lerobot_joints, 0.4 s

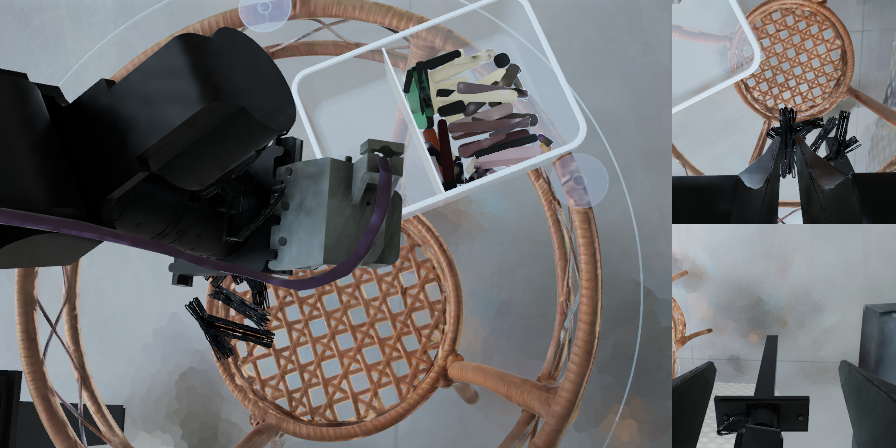R joints -10 85 111 -86 -5 -10, 275 -439 323, 50 0 -87, 2 -100 1, 87. L joints -65 90 65 -37 12 25, 131 70 110, 0 -50 -87, -100 5 -3, 10. Camera 13 -29 700, 21 9 -97, 2 -100 -9
{"right_j1.pos": -10.3, "right_j2.pos": 84.6, "right_j3.pos": 110.6, "right_j4.pos": -86.5, "right_j5.pos": -5.2, "right_j6.pos": -9.8, "right_grip.pos": 100, "left_j1.pos": -65.0, "left_j2.pos": 90.5, "left_j3.pos": 65.1, "left_j4.pos": -36.9, "left_j5.pos": 12.4, "left_j6.pos": 25.5, "left_grip.pos": 12}

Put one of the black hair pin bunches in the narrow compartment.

{"right_j1.pos": -10.3, "right_j2.pos": 84.6, "right_j3.pos": 110.6, "right_j4.pos": -86.5, "right_j5.pos": -5.2, "right_j6.pos": -9.8, "right_grip.pos": 100, "left_j1.pos": -62.8, "left_j2.pos": 111.9, "left_j3.pos": 88.3, "left_j4.pos": -37.9, "left_j5.pos": 7.1, "left_j6.pos": 5.4, "left_grip.pos": 0}
